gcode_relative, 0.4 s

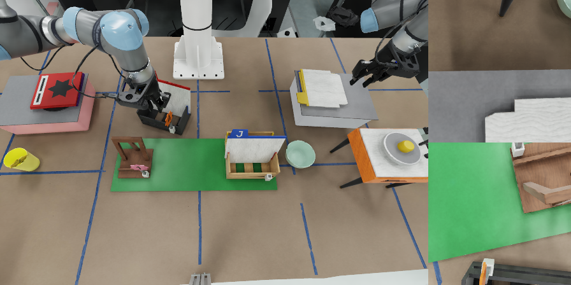R 436 -150 203, 0 2 -100, -25 -97 -2, 32. L 344 630 215, -1 -9 -100, -14 -99 9, 53. Camera 853 14 801, -42 6 -91, 5 100 4

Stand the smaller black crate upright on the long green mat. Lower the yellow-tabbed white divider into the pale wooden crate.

T1 G91 G1 X-62.2 Y-39.6 Z-40.7 A-0.4 B-0.5 C-3.3 S31.5
T2 G91 G1 X-13.4 Y-1.8 Z-7.8 A-0.4 B0.1 C0.7 S52.3
